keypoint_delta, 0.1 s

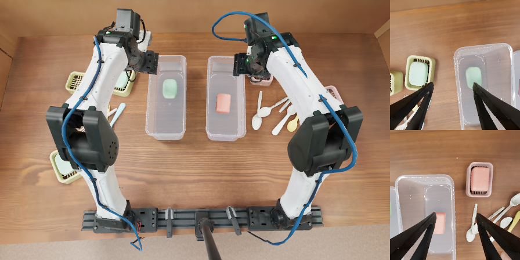R 185 644 421, 3 93 36, 100 -1 -7, 71. L -173 648 439, 5 92 38, 99 0 -12, 70. Camera 786, 0 95 30, 100 0 0

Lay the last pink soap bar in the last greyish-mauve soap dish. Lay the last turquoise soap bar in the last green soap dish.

R455493456501499499490502501 L552494476489493521499496504
